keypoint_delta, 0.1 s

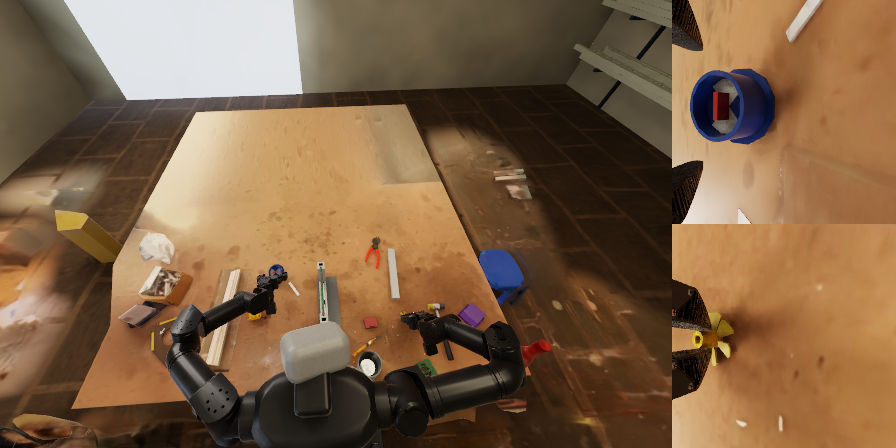R 336 1284 450, -12 88 46, -96 1 -27, 15. L -334 1231 659, -8 68 73, -99 1 -12, 91. Camera 1307, 0 78 63, 100 1 0

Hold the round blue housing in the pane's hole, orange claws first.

R500500500491500498510500503 L500500500504500501496500500
